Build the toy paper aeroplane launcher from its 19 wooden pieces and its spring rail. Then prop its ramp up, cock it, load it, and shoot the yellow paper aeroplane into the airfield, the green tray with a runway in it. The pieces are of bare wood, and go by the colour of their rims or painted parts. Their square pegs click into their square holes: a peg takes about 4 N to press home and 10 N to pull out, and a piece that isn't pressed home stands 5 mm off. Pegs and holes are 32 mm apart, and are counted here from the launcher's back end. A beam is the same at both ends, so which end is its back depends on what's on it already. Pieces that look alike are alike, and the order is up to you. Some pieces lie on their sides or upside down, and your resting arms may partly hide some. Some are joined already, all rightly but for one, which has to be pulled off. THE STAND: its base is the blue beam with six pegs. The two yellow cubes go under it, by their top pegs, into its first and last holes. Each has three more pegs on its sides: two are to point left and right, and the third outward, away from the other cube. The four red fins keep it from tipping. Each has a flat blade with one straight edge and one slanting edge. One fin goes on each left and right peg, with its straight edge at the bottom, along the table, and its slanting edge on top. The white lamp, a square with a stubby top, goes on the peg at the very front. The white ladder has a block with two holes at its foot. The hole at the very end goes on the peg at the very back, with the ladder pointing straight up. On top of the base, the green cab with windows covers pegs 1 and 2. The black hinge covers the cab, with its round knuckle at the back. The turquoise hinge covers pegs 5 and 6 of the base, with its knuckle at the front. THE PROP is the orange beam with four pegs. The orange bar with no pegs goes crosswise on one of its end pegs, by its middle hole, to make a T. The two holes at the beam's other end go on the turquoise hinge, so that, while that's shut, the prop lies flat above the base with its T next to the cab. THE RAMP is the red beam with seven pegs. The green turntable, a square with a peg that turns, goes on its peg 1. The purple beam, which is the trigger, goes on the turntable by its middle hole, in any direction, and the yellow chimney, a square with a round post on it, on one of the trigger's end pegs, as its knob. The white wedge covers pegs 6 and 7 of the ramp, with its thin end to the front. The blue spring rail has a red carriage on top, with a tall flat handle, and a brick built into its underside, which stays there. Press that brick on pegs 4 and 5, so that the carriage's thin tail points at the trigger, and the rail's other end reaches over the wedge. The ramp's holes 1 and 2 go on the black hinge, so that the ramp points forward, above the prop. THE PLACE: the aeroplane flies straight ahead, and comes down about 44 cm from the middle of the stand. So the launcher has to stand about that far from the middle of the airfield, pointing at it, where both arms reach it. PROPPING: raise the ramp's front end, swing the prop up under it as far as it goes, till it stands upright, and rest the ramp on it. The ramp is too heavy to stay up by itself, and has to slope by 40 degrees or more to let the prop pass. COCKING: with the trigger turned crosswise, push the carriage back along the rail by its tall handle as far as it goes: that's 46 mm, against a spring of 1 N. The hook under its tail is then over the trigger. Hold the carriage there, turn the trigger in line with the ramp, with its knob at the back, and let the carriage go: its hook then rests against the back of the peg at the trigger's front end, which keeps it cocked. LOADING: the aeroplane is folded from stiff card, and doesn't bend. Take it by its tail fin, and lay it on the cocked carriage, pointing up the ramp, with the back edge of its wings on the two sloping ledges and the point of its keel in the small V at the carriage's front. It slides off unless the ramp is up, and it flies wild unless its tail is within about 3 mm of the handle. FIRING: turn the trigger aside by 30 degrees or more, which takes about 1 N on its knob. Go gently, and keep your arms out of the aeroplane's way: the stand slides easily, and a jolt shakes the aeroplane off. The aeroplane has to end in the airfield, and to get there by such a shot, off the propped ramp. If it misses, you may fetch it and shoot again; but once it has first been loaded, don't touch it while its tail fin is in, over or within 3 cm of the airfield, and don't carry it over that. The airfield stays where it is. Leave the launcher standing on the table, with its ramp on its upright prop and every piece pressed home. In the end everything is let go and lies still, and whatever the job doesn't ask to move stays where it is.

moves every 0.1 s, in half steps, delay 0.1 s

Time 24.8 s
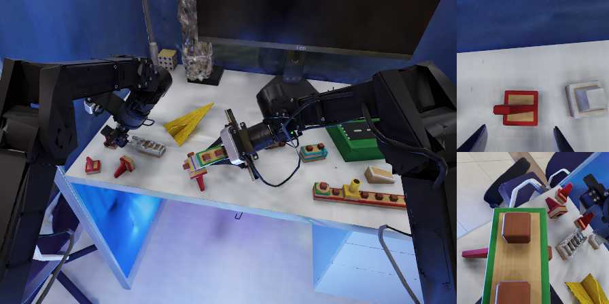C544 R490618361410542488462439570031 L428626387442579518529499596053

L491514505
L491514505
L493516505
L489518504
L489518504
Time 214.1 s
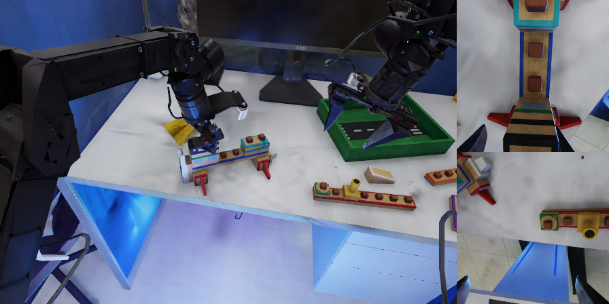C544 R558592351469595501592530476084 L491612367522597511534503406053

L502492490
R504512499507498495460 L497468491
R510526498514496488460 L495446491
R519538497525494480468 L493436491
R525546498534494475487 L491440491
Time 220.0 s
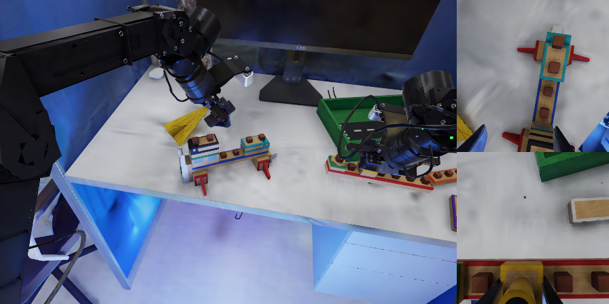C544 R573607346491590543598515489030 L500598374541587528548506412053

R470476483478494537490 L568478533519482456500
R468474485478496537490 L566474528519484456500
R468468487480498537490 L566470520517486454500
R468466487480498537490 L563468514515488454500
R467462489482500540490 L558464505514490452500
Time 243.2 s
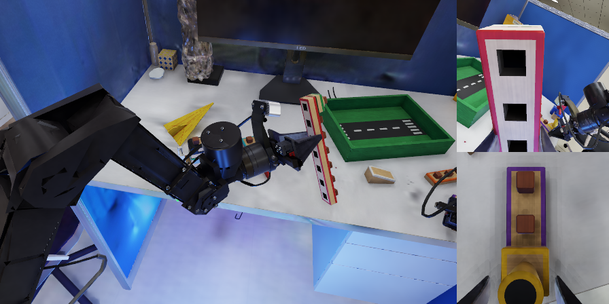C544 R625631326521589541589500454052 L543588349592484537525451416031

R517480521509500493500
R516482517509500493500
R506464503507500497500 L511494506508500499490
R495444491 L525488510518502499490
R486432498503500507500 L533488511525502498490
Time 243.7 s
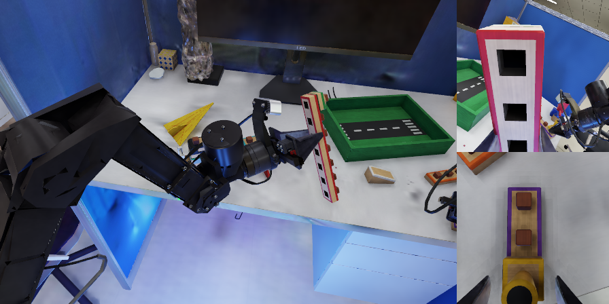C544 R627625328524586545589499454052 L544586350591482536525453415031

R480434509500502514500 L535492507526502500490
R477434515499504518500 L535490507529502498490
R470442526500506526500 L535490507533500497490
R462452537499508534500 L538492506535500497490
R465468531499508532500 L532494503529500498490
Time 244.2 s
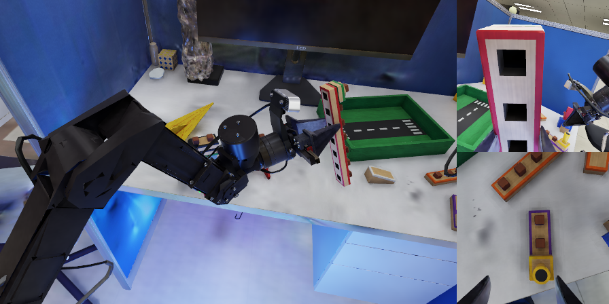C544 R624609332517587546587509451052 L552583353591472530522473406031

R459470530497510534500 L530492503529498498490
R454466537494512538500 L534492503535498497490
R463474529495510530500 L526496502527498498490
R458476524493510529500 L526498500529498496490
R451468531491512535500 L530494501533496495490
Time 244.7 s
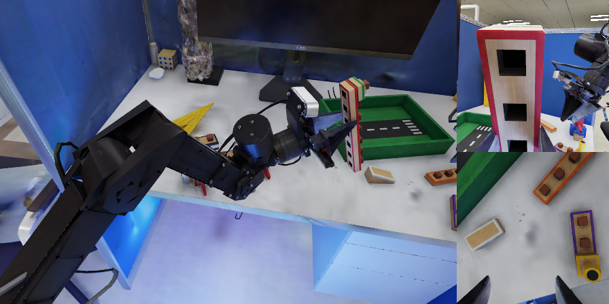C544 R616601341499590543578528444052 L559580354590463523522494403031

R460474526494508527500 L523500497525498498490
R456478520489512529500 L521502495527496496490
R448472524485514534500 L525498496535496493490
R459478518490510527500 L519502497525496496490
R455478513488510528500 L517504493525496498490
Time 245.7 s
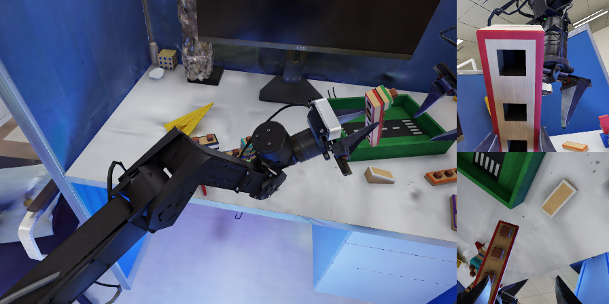C544 R594586355465589529549544424052 L568578353585449508528533410031

R453478501480512523500 L502504500
R460484498481510519500 L502506500
R464484498483510518500 L502504502
R462486498483508518500 L502504502
R468488497486506514500 L502504500
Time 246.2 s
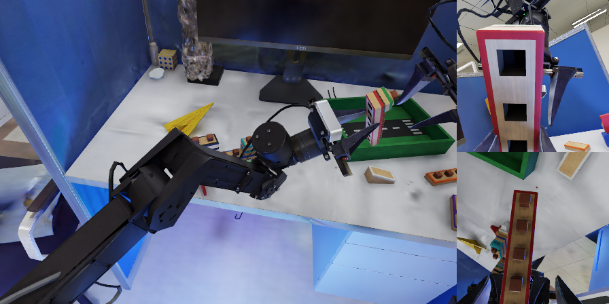C544 R584581357454587521535539415052 L568578352585449507529535411031

R478492497490504511500 L502504502
R484500496493504507500 L502504502
R484506498495502505500 L502504500
R482508497495500505500
R484508500
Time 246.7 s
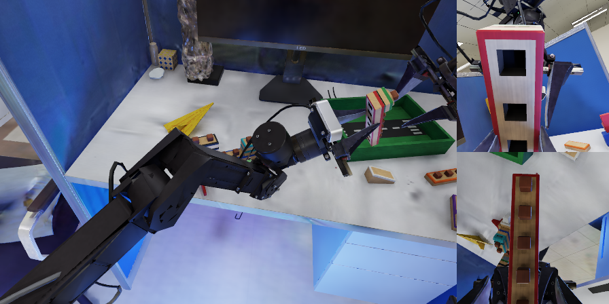C544 R580581357451585517531535412052 L568578352586449507529535411031

R484508500497502506500
R488504500
R492498499
R494496497
R494496497
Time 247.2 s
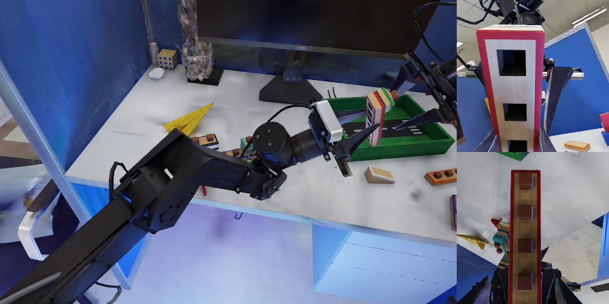C544 R579583357450585516530534411052 L568579352586449507528535411031

R494496497
R494494497
R496496497
R496498497
hold
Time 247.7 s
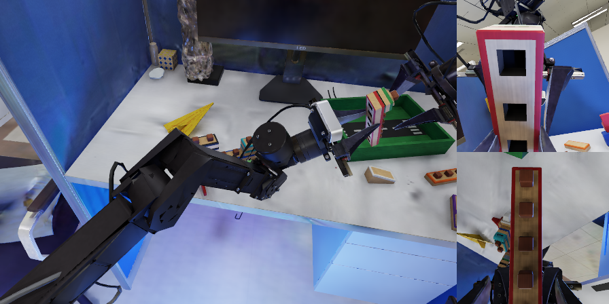C544 R578583357449585516529535411052 L568579352586449507529535411031

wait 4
R494512501
R488520502
R487522506
R493514507
R495510507
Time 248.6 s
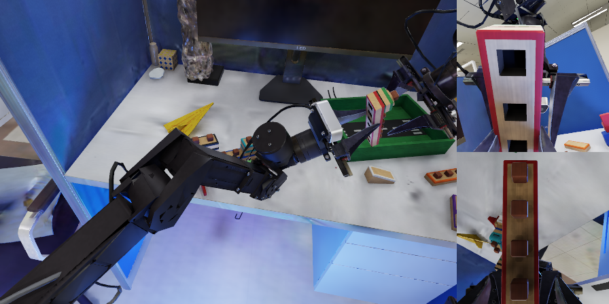C544 R576586357448584515529534411052 L568579352586449507529535411031

R495512507
R493512507
R493512507
R495512509
R497510508
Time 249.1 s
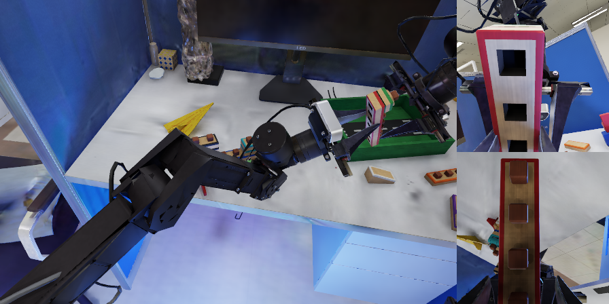C544 R574589357448584515529534411052 L568579352586449507529535411031

R499506506502500500460
R501502504502500500460
R501500504502500498461
R502502502500500498469
R502502502500500498469
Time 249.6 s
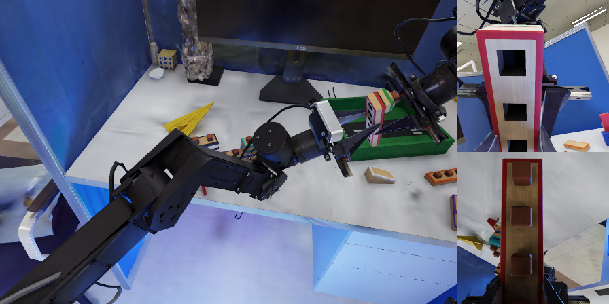C544 R573590358448584515529534411031 L568579352586449507528535411031

R502502502500500498469
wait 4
L500500502500500498523
L500500502500500498523
L500498500500500500519
hold
hold
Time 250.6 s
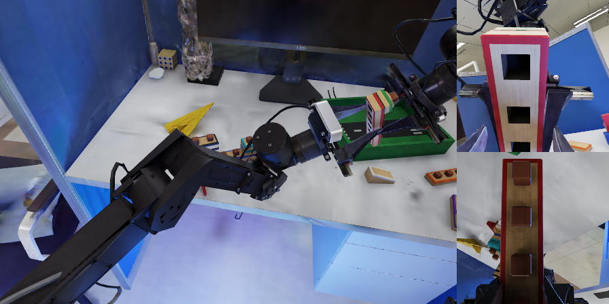C544 R574590358450585516530534411031 L568579353585448508529535411053

hold
hold
L479498495
L454500495
L441480515498496502500
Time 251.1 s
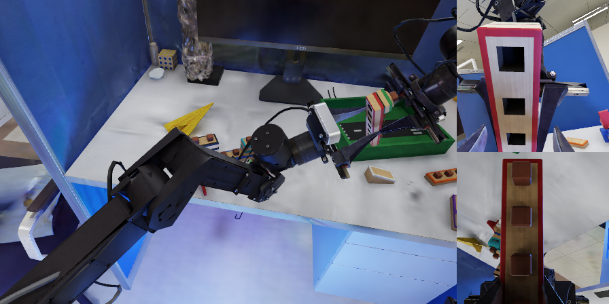C544 R573590358449585516530534411031 L566580352586450508528535411053

L440464533493492505500
L454464535491490507500
L461470543486488510500
L464474547484488514500
L462470551484486514500
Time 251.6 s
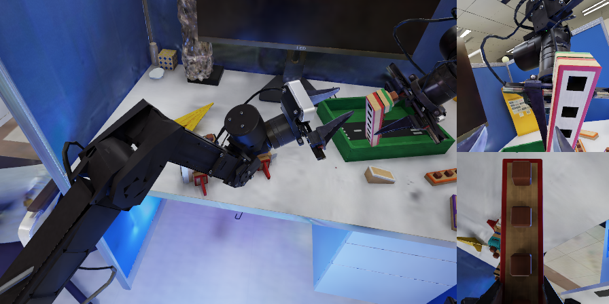C544 R573590358449585515530534411031 L554573359588456517533531411053

R501504496497502495490 L456472552481484515500
R499510492491504491490 L449478553479482517500
R502514488490504486490 L457482542481484515500
R505520483489506480490 L449484539482484513500
R507522479486508474490 L442488536481482515500
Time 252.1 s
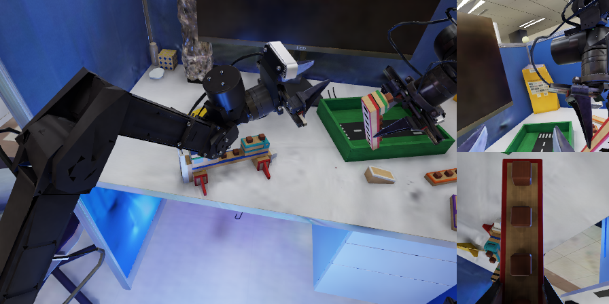C544 R573592357453587512529529409031 L543566370589469533541523412053

R509518483488508476490 L446488532484484514500
R511518481488510472490 L443490528484484514500
R516522478487512466490 L438496523479484517500
R512514486492510472490 L455498517486488512500
R516518486492510470490 L464500511489490508500
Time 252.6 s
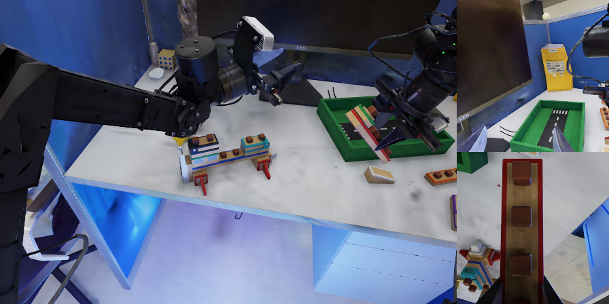C544 R574596352472596504528512405031 L529561376587484547550516415053

R521526485491512464490 L467510505488492510500
R523534483492514458490 L475504506493494507500
R527538484495516457490 L489500504
R530542486497516455490 L500506502
R530546488499516453490 L502504500
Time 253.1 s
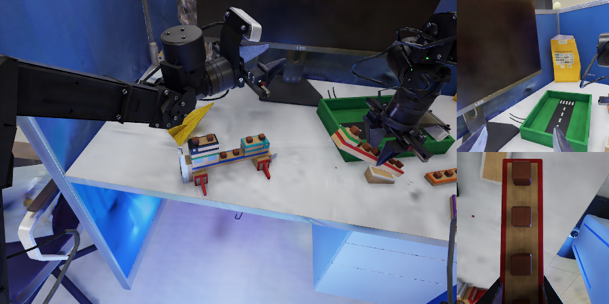C544 R576604348497600498520499402031 L524561378585490552553514416053

R530550488503516452490 L502504500
R532552489507514453490 L500504500
R534550489511514453490
R532546489513512453490
R525526496511508465490
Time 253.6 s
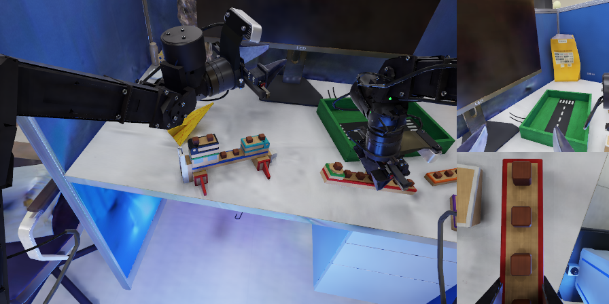C544 R581618343529596497510494401031 L524562378585491552553514416053

R523520497511506471490
R523524495510506473490
R522526491508504473490
R519516497507502479490
R516512502506502485490
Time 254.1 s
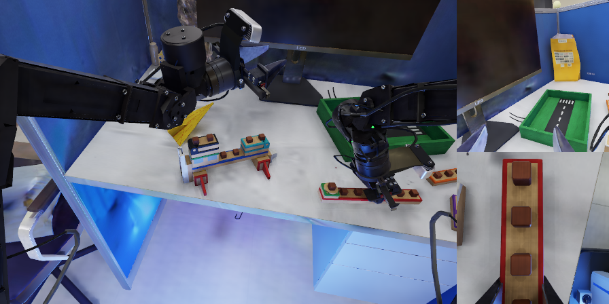C544 R583625340544590500505498400031 L524562378585491552553514416053

R514512504504502488490
R512514502504500490490
R512512502504498490490
R512510502502498490490
R512510502502500490490
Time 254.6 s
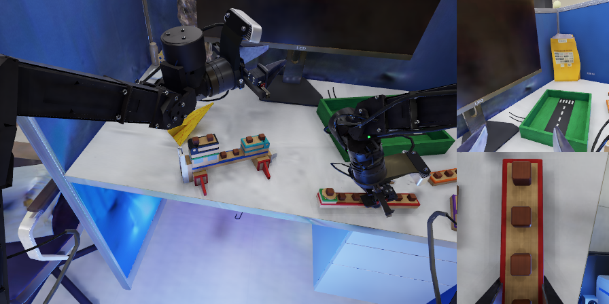C544 R583629341546589501504499400031 L524562378585491552553514416053

R512508500502500490490
R512502500502500490490
R512498502502498490490
R512496502502498490490
R512496500501498492490
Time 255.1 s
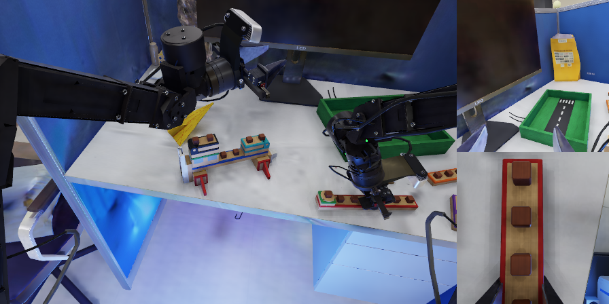C544 R583631341546589501504500400031 L524562378585491552553514416053

R512496500501500492490
R512496500501500492490
R510496502501500492490
R506498501
hold
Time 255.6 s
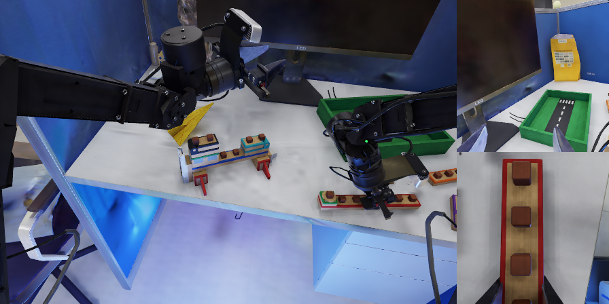C544 R585630341549587502504500400031 L524562378585491552553514416053

hold
hold
R500506500
R500510500
R498512500
R498512500500500502490
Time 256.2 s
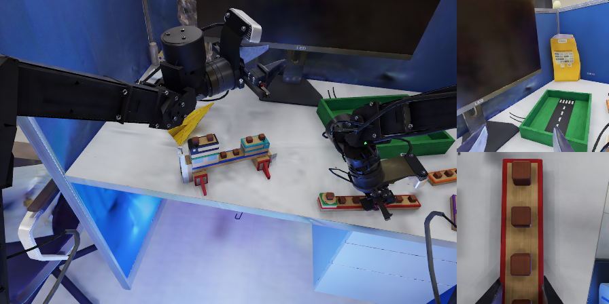C544 R585631341550587502504500400031 L524562378585491552553514416053

R498508500
hold
hold
hold
R500502500500500502523
R500502500500500502523
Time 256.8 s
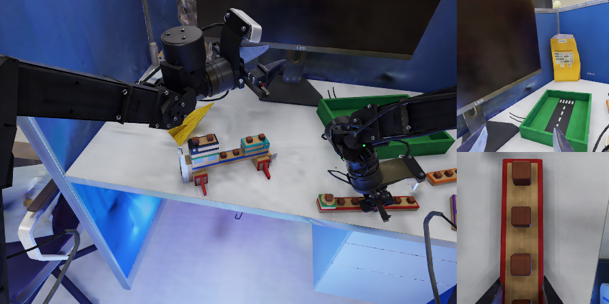C544 R585632341550587502504500400032 L524562378585491552553514416053

R498502500500500502519
hold
hold
hold
hold
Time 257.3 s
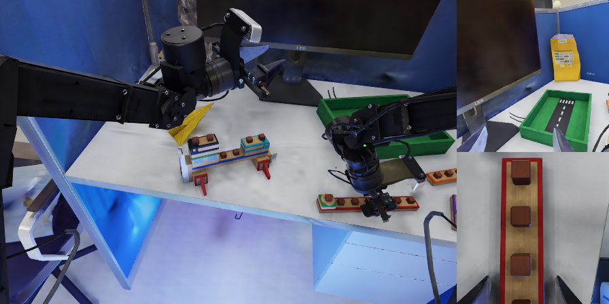C544 R585633341549587502504500400052 L524562378585491552553514416053

R492480499
R486462500
R489446521499502506500
R498444538498504514500
R516460551497504520500
R529482551494504523500
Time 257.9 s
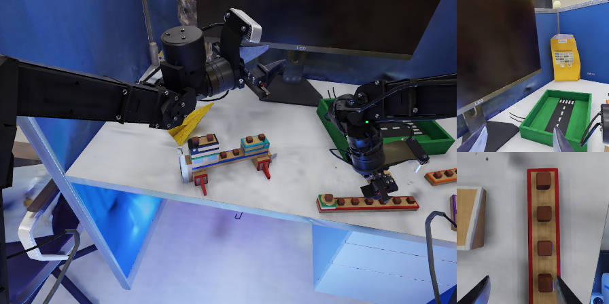C544 R583623347544590502502501400052 L524562378585491552553514416053

R527492549495502521500
R522494540495500517500
R519494531498498514500
R519496523498498512500
R515496521500498510500
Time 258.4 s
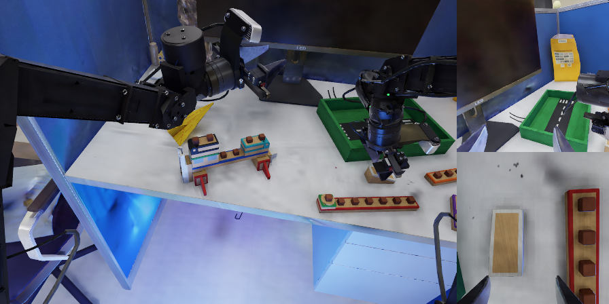C544 R590621357531595499499499400052 L524562378585491552553514416053

R512496516501498508500
R506496511
R503502507
R503508505
R507510507500500502500
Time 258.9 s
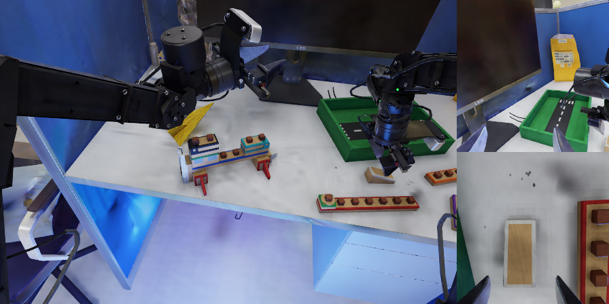C544 R592622360527596499499499400052 L524562378585491552553514416053

R507510509
R505508507
R503502507
R501498506
R499498504
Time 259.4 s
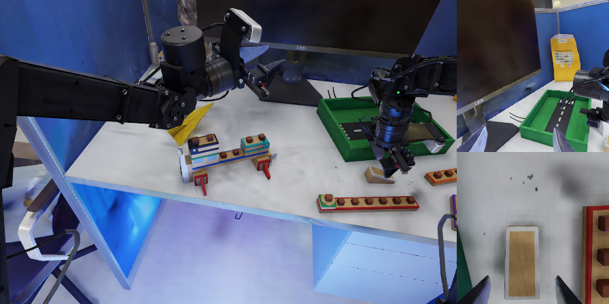C544 R594624361526597499499499400052 L524562378585491552553514416053

R497498504
R497498504
hold
R504512503502500502500
R506524501
R506528501
R506520501
R504516501
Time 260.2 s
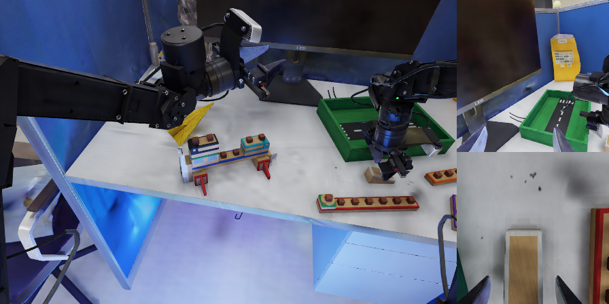C544 R595627361525597500499500400052 L524562378585491552553514416053

R504516499
R505518497
R504518499
R504516499
R502514498
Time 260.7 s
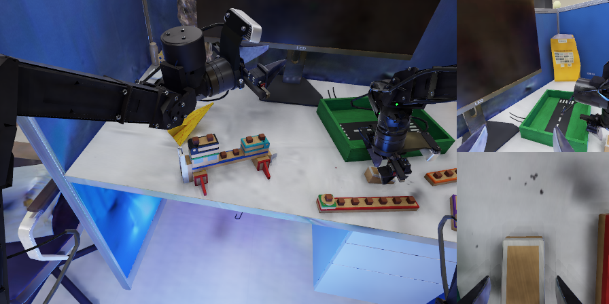C544 R595631361525597500499500400052 L524562378585491552553514416053

R502508498500500500460
R500504498500500500460
R500502498500500500461
R500502498500500500469
R500502498500500500469
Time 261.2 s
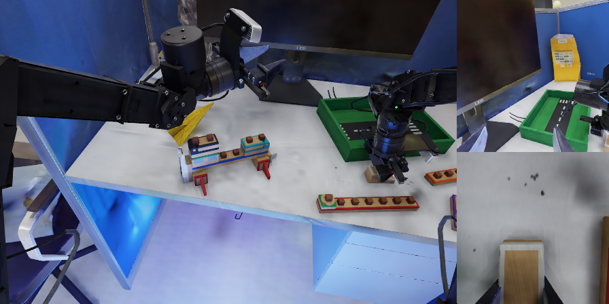C544 R596632361525597500499500400031 L524562378585491552553514416053

R500502498500500500469
hold
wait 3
R500478500
R500454500
R501416494
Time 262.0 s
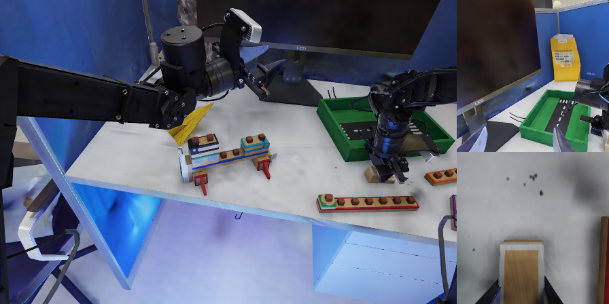C544 R596631361525597500499500400031 L524562378585491552553514416053

R504388490
R510422461500496498490
R516468434500494498490
R519492428500494498490
R516500446505496497490
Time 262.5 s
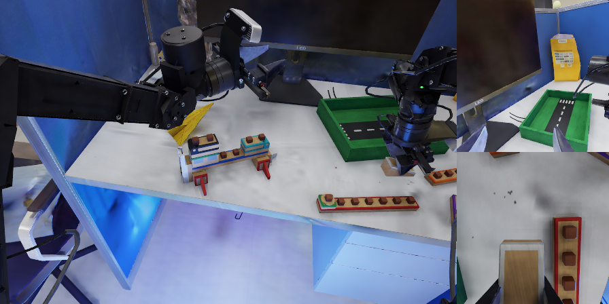C544 R598617352525597500501499400031 L524562378585491552553514416053

R512506459507496497490
R509510469505496497490
R508506477505496497490
R506502485505498497490
R505506495
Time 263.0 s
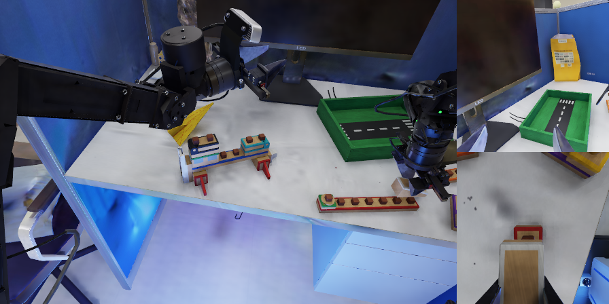C544 R600620341525597502504501400031 L524562378585491552553514416053

R506508503
R505508505
R503510505
R504512503
R504512503
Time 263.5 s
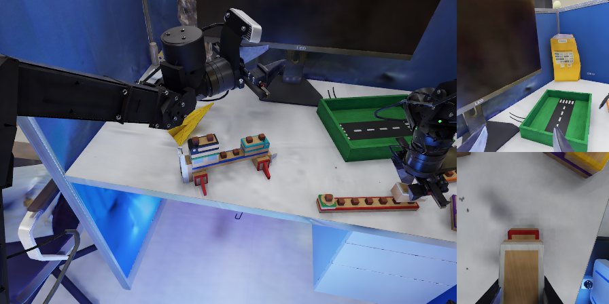C544 R600622341525597503504502400031 L524562378585491552553514416053

R503506505
R503500505
R503496505
R504496503
R504496503
R502496502
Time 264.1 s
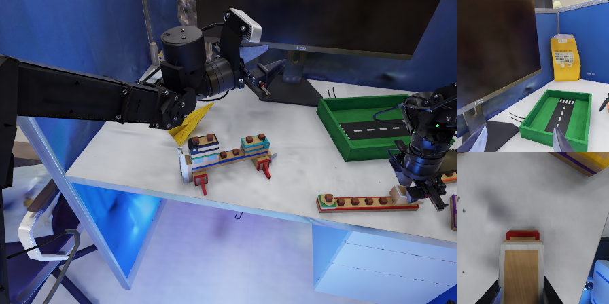C544 R600624341526597503504502400031 L524562378585491552553514416053

R502498502
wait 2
R500502502
R500504502
R500504502
R500504500498500500490
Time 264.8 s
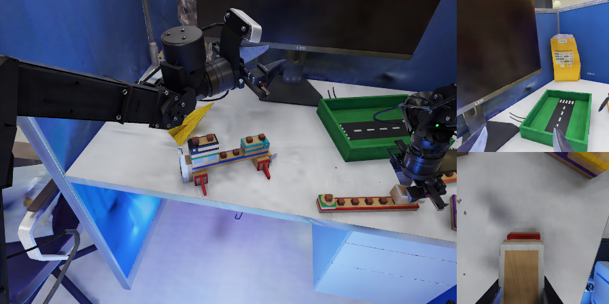C544 R600624341526596503504503400031 L524562378585491552553514416053

R500506500
R500508500
R500508500496500501490
R500510500
R498506498
